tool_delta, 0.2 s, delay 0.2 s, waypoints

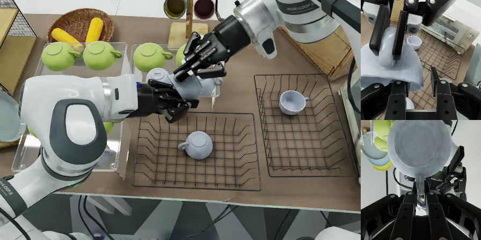R -13 492 384, -81 41 -42, 45 -3 -89, 12. L 7 545 349, 82 49 29, 45 -25 -86, 30. Camera 855, -3 88 48, 100 3 0

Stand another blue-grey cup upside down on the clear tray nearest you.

R501501498499499499488 L496501494500500499499
